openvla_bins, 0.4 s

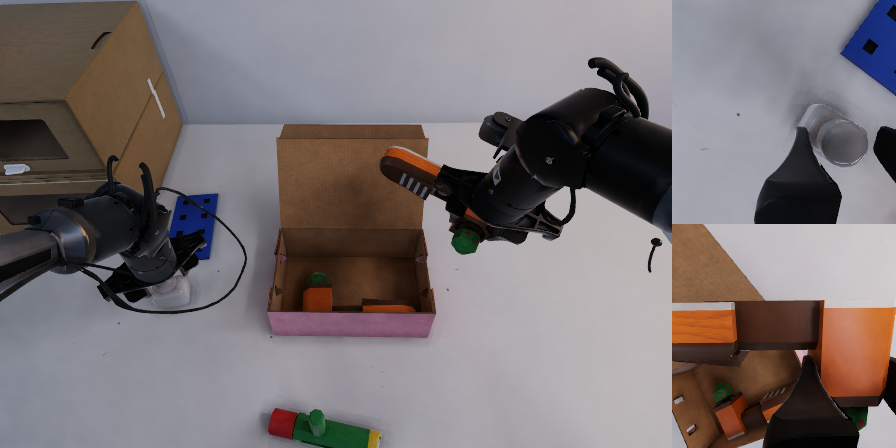R 181 -4 520, -2 30 95, 88 46 -13, 44. L -264 84 614, -21 42 88, 76 -50 42, 52. Camera 575, -1 -65 -76

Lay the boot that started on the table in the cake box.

95 126 134 123 111 94 82 128 127 127 129 128 128 132
